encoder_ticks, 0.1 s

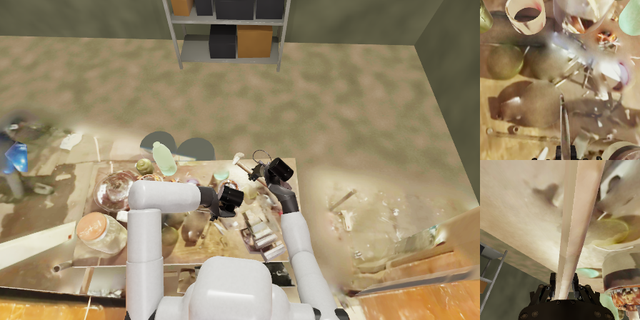R joints 43 -1 -15 -66 127 -46 -77, 585 -42 74, 35 40 -85, -85 52 -10, 25. L joints -111 6 136 -93 123 -58 41, 395 124 65, 9 36 -93, 99 -15 4, 14. Camera 28 -16 1189, 49 3 -87, 4 -100 -1
2534,2039,1876,1297,3498,1524,1176,25,782,2113,3599,989,3448,1388,2517,14

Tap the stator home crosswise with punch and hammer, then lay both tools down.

2580,2027,1815,1396,3508,1432,1172,0,820,2030,3650,1017,3475,1367,2533,0
